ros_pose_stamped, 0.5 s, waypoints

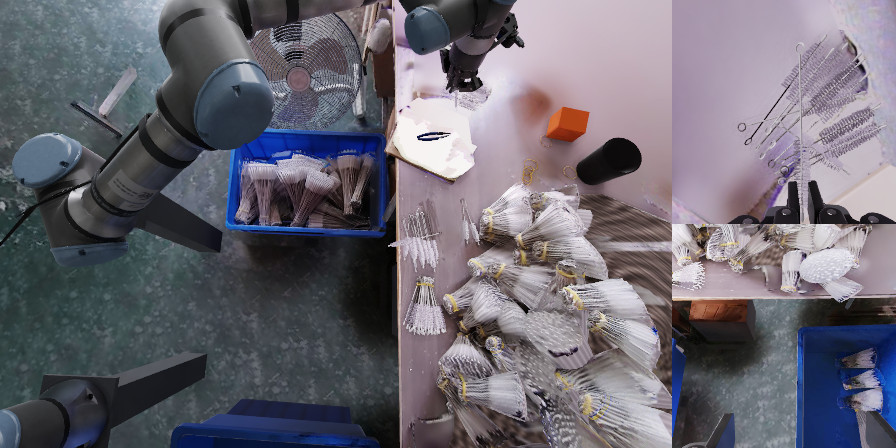R 371 -301 1079, 45 1 -89, 2 -100 0, 87. L 824 551 722, 6 4 -100, 57 -82 0, 10. Camera 555 6 1493, -1 23 -97, 100 4 0
right_pose: {position: {x: 0.3706, y: -0.3008, z: 1.0791}, orientation: {x: -0.972, y: -0.009, z: -0.233, w: 0.004}}
right_gripper: {position: 0.0869}
left_pose: {position: {x: 0.8243, y: 0.5513, z: 0.7217}, orientation: {x: -0.954, y: -0.298, z: -0.037, w: 0.011}}
left_gripper: {position: 0.0100}

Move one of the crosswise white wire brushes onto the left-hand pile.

right_gripper: {position: 0.0876}
left_pose: {position: {x: 0.8232, y: 0.5521, z: 0.7142}, orientation: {x: -0.954, y: -0.298, z: -0.037, w: 0.011}}
left_gripper: {position: 0.0003}
